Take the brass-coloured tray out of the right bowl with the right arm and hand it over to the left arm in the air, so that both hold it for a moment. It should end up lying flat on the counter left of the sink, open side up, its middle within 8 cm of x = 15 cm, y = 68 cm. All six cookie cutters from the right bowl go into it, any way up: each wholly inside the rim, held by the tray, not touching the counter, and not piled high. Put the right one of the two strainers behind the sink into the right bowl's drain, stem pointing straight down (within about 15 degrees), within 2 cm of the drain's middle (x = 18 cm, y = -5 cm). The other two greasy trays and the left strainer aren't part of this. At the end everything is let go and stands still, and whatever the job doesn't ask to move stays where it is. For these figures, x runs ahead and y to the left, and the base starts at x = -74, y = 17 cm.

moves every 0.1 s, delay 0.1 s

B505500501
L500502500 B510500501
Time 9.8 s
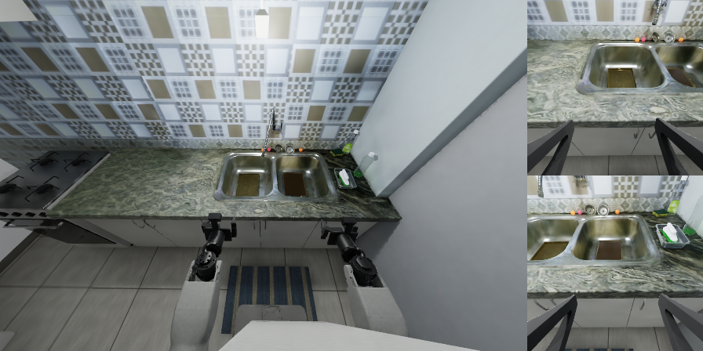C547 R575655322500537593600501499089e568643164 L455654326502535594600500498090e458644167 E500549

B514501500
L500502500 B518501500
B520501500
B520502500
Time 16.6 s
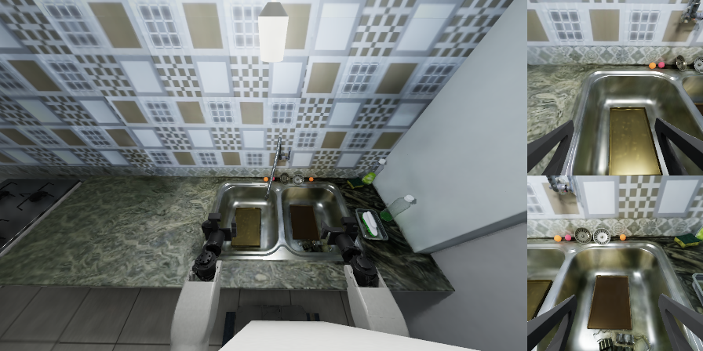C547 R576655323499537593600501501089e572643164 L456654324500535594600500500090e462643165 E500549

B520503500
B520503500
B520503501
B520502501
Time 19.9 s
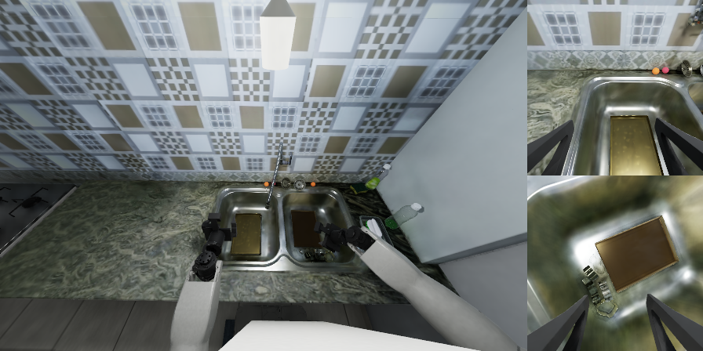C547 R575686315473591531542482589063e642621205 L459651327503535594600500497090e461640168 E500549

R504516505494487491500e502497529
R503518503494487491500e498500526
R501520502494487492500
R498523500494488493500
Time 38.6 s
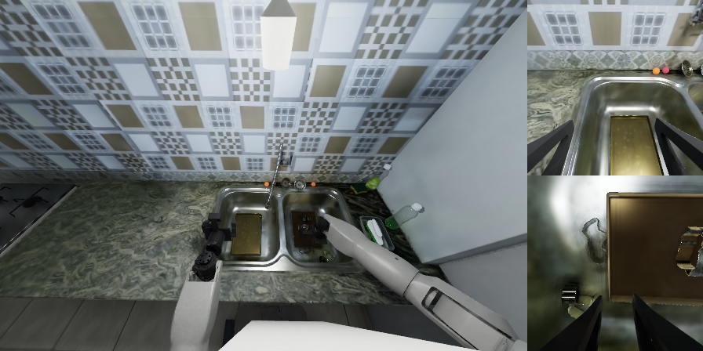C547 R579721322500600496503504600033e628628236 L459651327503535594600500497090e461640168 E500549

R517499467498501500500
R512500477
R510501482
R508501483
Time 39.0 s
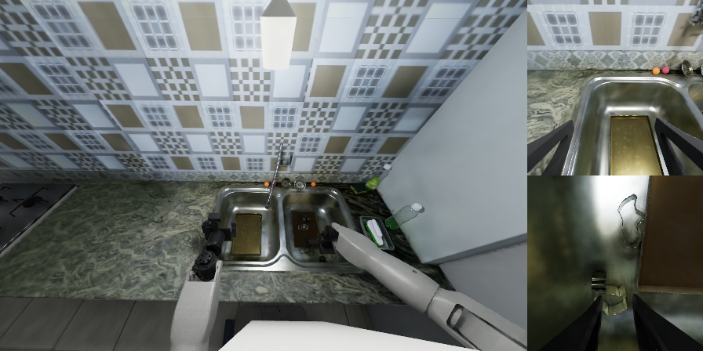C547 R584722310500600494504506600033e635625228 L459651327503535594600500497090e461640168 E500549

R507499484500501500500
R508501486
R504505491
R502507497
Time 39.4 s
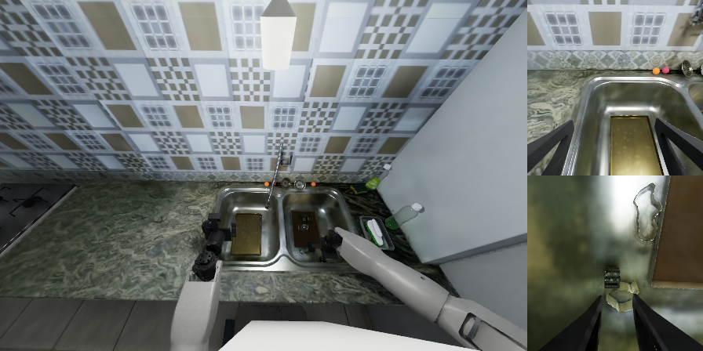C547 R586722305501600494505506600033e637624224 L459651327503535594600500497090e461640168 E500549

R501507498
R500508498
R499508497
R499508497
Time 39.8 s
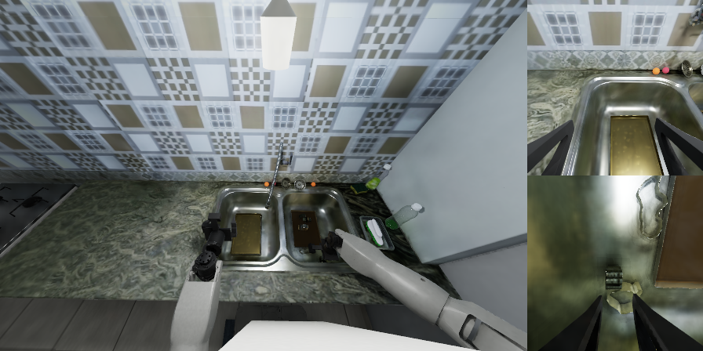C547 R588724304501600494505506600033e637624223 L459651327503535594600500497090e461640168 E500549

R498507497
R498504498
R498502499
R498500500
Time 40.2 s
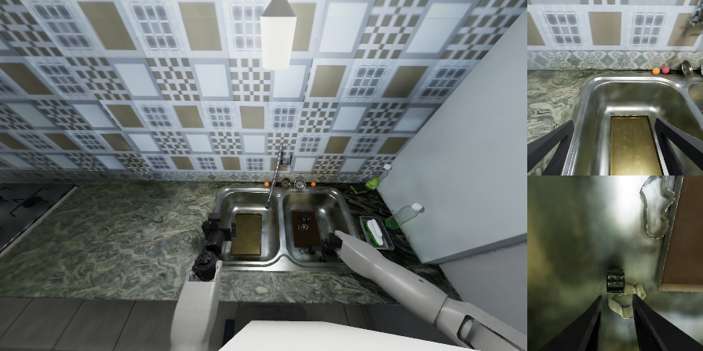C547 R588726304501600494506506600033e637625223 L459651327503535594600500497090e461640168 E500549

R497500500
R498500500
R498500500
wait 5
R502506499498499500500
R504512499497498501500
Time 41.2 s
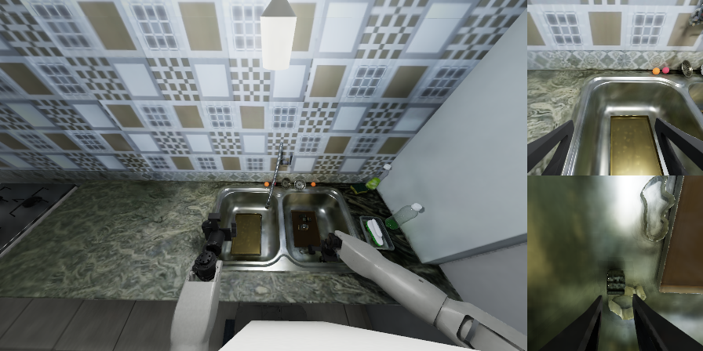C547 R587727304500600494505506600033e636625223 L459651327503535594600500497090e461640168 E500549

R504514500
R501512501
R499513499
R499514498
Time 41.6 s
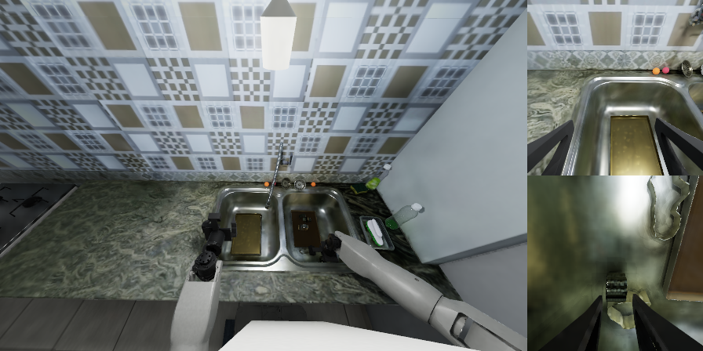C547 R589732303499600492504508600033e635626224 L459651327503535594600500497090e461640168 E500549

R499508499499500499479
R500503500500500499479
R500500501500500500487
R501500500500500500490
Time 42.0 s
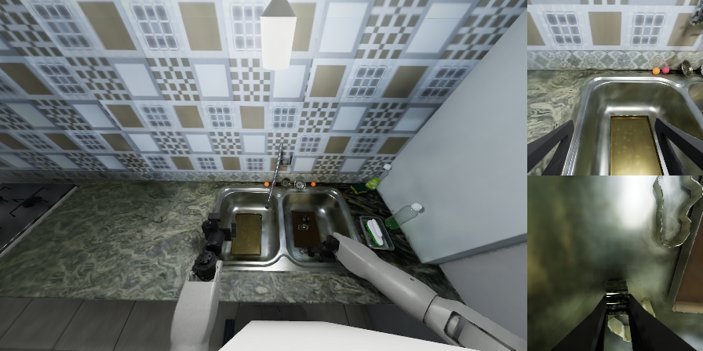C547 R588734303499600491504509600022e633628224 L459651327503535594600500497090e461640168 E500549

R502500501500500499490
R502500500500500499490
R501491501
R501482501
R502477501
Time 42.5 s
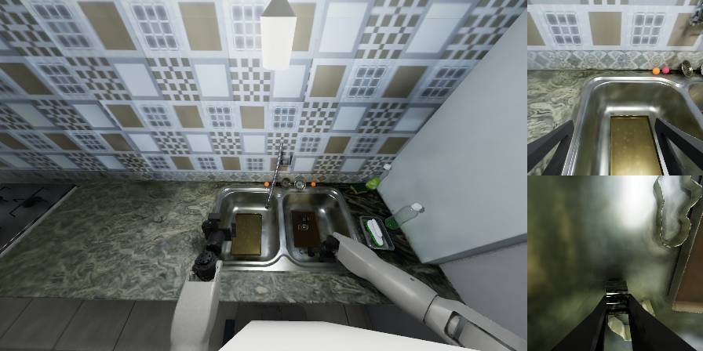C547 R588733303499600491503509600022e633627224 L459651327503535594600500497090e461640168 E500549

R503477500
R503486500
R503495501
hold
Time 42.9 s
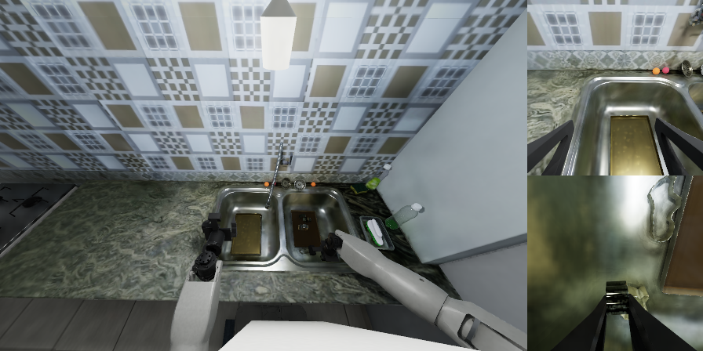C547 R588726303500600491502509600022e637624223 L459651327503535594600500497090e461640168 E500549

hold
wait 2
R499500513
R496500526
R492498538
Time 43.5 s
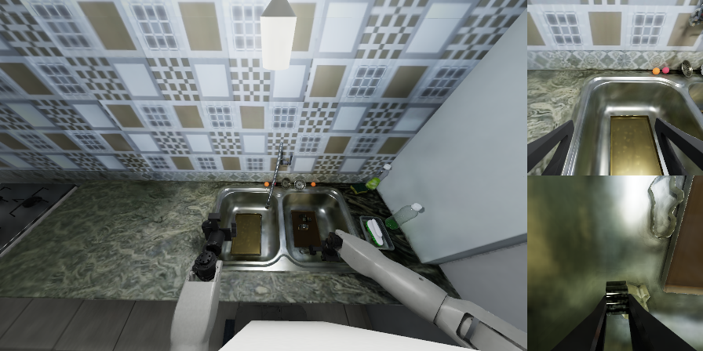C547 R589727304500599490504510599022e636625225 L459651327503535594600500497090e461640168 E500549

R490496541501498501490
R491497539
R491499537
R492500535
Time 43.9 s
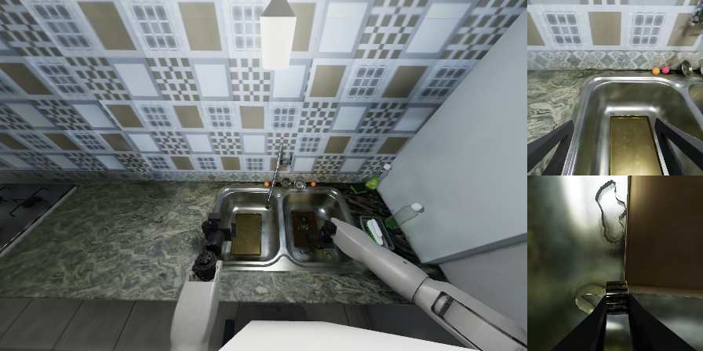C547 R587726319500600491503509600022e630627235 L459651327503535594600500497090e461640168 E500549

R491500535
R491499537
R491498537501498500490
R491498537
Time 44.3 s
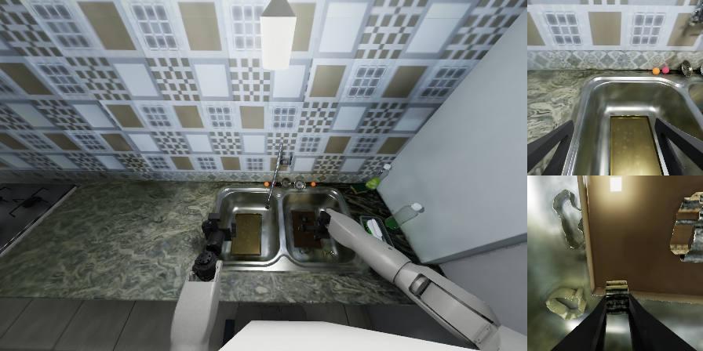C547 R585726332500600491503509600022e622628245 L459651327503535594600500497090e461640168 E500549

R491498536
R491500535
R491501533
R492506524
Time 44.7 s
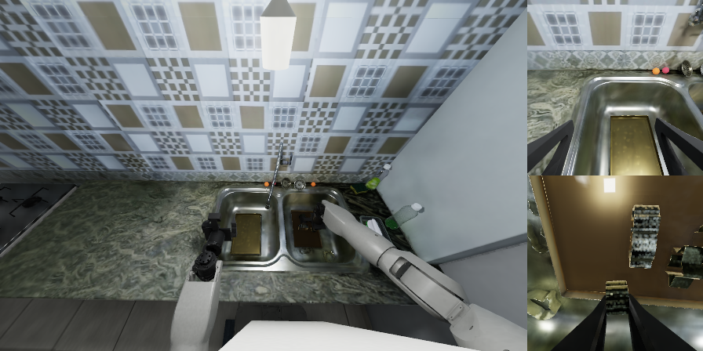C547 R583727345500600491502509600022e614628255 L459651327503535594600500497090e461640168 E500549

R494511515
R496517506
R498521500
R498514498500498500514
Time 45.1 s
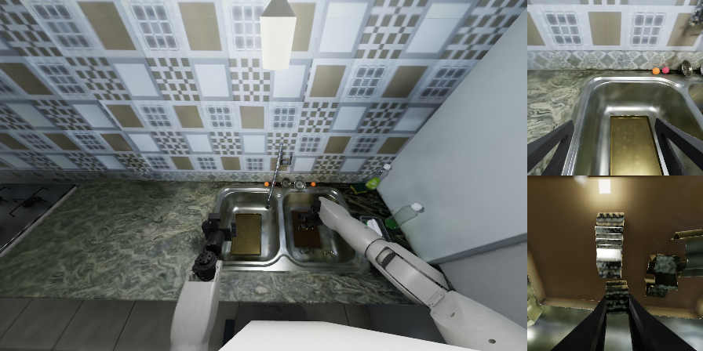C547 R582731351500600492503508600022e607628261 L459651327503535594600500497090e461640168 E500549

R497505499500498500513
R498500501500499500511
R499499502
R499499502
